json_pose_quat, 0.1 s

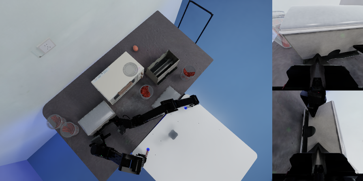R 366 267 87, 79 56 -27, 37 -6 93, 0. L 375 394 69, 82 -25 -52, -28 -96 2, 0. Camera 154 203 1314, 18 -19 -96, -72 -69 0
{"right": {"position": [0.366, 0.267, 0.087], "rotation": [0.205, 0.456, 0.655, 0.567], "gripper": 0.000}, "left": {"position": [0.375, 0.394, 0.069], "rotation": [0.077, 0.863, -0.118, 0.485], "gripper": 0.000}}

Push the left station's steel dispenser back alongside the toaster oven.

{"right": {"position": [0.396, 0.264, 0.085], "rotation": [0.214, 0.459, 0.654, 0.562]}, "left": {"position": [0.401, 0.396, 0.070], "rotation": [0.070, 0.861, -0.115, 0.490]}}
